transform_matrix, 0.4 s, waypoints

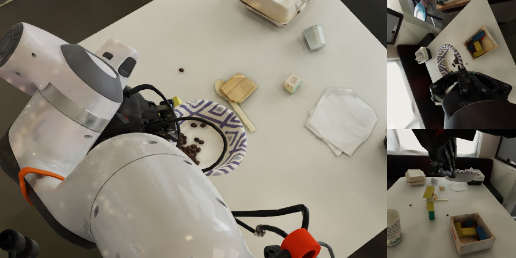R 453 154 256, -1 -57 -82, -17 81 -56, 9. Camera 119 95 1125, 37 2 -93, 5 -100 0
matrix: -0.986 -0.166 -0.006 0.453 -0.133 0.810 -0.572 0.154 0.100 -0.563 -0.820 0.256; gripper: 0.009

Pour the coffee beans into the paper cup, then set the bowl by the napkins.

matrix: -0.929 -0.366 0.053 0.465 -0.359 0.858 -0.366 0.229 0.088 -0.359 -0.929 0.282
